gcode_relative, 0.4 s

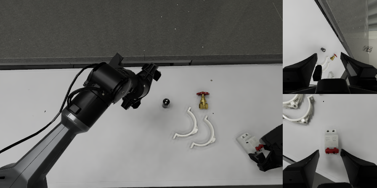R 221 -413 55, 28 18 -94, 50 -87 -2, 60. L 393 -13 231, 46 -26 -85, 63 -57 53, 72. Camera 143 -10 726, 41 2 -91, 1 -100 -2

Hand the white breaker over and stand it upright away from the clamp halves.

T1 G91 G1 X3.0 Y2.6 Z-12.5 A0.0 B0.0 C0.0 S60.3
T2 G91 G1 X0.0 Y0.0 Z0.0 A0.0 B0.0 C0.0 S72.9
